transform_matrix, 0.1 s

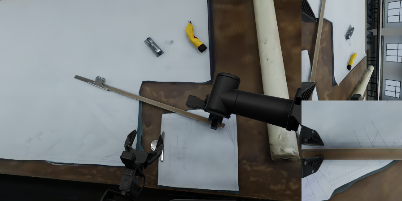R 458 -62 38, -1 0 -100, 95 -32 -1, 24. L 377 216 167, 96 -16 -25, -15 -99 4, 108. Camera 151 3 990, 39 24 -89, 10 -97 -22
right matrix: 0.324 0.946 -0.006 0.458 0.946 -0.324 0.001 -0.062 -0.001 -0.006 -1.000 0.038; gripper: 0.024
left matrix: 0.248 -0.155 0.956 0.377 -0.004 -0.987 -0.159 0.216 0.969 0.036 -0.246 0.167; gripper: 0.108

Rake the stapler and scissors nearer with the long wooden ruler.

right matrix: 0.198 0.980 -0.006 0.457 0.980 -0.198 -0.008 -0.061 -0.009 -0.004 -1.000 0.038; gripper: 0.000
